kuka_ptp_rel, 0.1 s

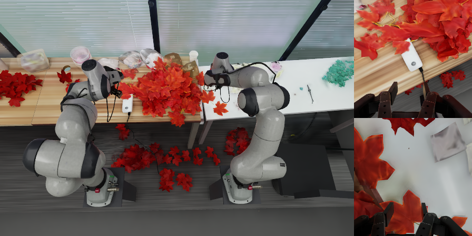R joints -1 35 11 -105 -10 138 38, 637 -314 58, -2 -1 -100, -37 -93 2, 54. L joints 38 -23 -47 -143 -26 133 35, 469 328 258, 15 -8 -99, -44 -90 0, 51. Camera -175 -14 1323, 41 -3 -91, -2 -100 2

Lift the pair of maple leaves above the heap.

R: PTP_REL {A1 0.19, A2 0.16, A3 -0.17, A4 -0.07, A5 -0.10, A6 0.23, A7 0.29}
R: GRIP(53.8)
L: GRIP(51.9)
